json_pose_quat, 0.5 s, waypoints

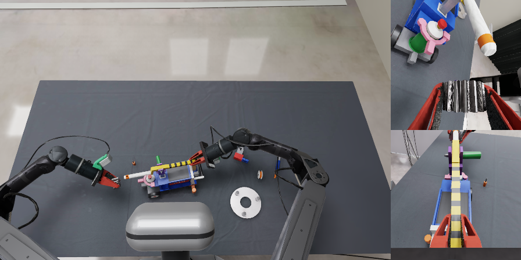R 426 -43 201, -21 80 -56, 97 25 -1, 14. L 348 253 187, -31 -82 -48, -66 -18 73, 42. Camera 65 -30 1208, 45 -3 -89, -3 -100 2
{"right": {"position": [0.426, -0.043, 0.201], "rotation": [0.372, -0.544, -0.696, -0.285], "gripper": 0.014}, "left": {"position": [0.348, 0.253, 0.187], "rotation": [0.507, 0.766, -0.392, 0.057], "gripper": 0.042}}

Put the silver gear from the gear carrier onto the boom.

{"right": {"position": [0.428, -0.044, 0.230], "rotation": [0.299, -0.562, -0.733, -0.237], "gripper": 0.000}, "left": {"gripper": 0.000}}
